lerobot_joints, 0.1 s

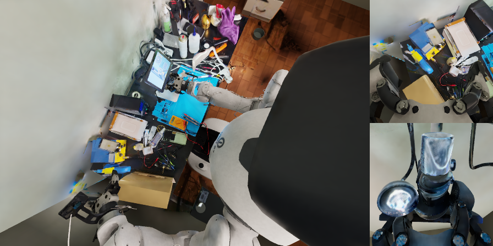R joints -98 -82 86 -106 95 3 5, 488 -203 212, 99 15 5, -15 99 0, 64. L joints 81 -50 -111 -125 35 -4 -75, 458 345 351, 78 -22 -58, -28 -96 -1, 120. Camera 236 33 895, 5 -10 -99, -90 -44 0
{"right_j1.pos": -97.5, "right_j2.pos": -82.0, "right_j3.pos": 86.1, "right_j4.pos": -105.7, "right_j5.pos": 95.4, "right_j6.pos": 3.0, "right_j7.pos": 5.2, "right_grip.pos": 53, "left_j1.pos": 80.8, "left_j2.pos": -50.0, "left_j3.pos": -110.7, "left_j4.pos": -124.8, "left_j5.pos": 35.0, "left_j6.pos": -4.3, "left_j7.pos": -74.7, "left_grip.pos": 100}

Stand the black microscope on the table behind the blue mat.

{"right_j1.pos": -94.3, "right_j2.pos": -82.5, "right_j3.pos": 85.7, "right_j4.pos": -103.0, "right_j5.pos": 95.1, "right_j6.pos": 2.7, "right_j7.pos": 4.6, "right_grip.pos": 19, "left_j1.pos": 80.8, "left_j2.pos": -50.0, "left_j3.pos": -110.7, "left_j4.pos": -124.8, "left_j5.pos": 35.0, "left_j6.pos": -4.3, "left_j7.pos": -74.7, "left_grip.pos": 100}
